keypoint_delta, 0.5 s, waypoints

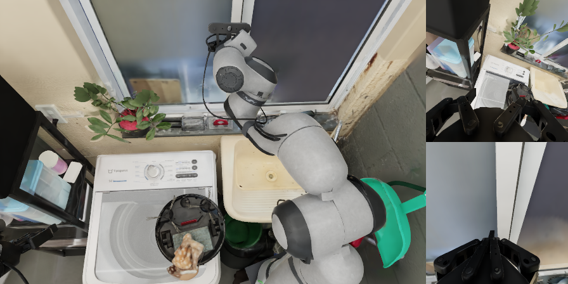R 48 653 769, 2 43 90, 100 0 -2, 0. L -487 793 146, 15 77 62, 92 -34 21, 88. Camera 1406, 0 88 48, 100 0 0

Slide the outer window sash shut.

R505491405504497502495498502 L500500500
